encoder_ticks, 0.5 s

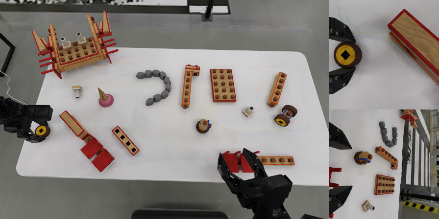R joints 22 -53 35 -142 -40 17 -47, 327 -125 123, 85 19 -50, 22 -98 0, 73. L joints 85 126 24 -49 38 -17 -44, 416 569 9, -1 0 -100, -100 -8 1, 51. Camera 213 86 740, 39 1 -92, 2 -100 0
2303,1445,2446,428,1589,2240,1511,73,3018,3480,2322,1488,2484,1850,1549,51

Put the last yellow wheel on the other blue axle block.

2303,1445,2446,428,1589,2240,1511,73,2693,3422,2219,1139,2369,2014,1520,10
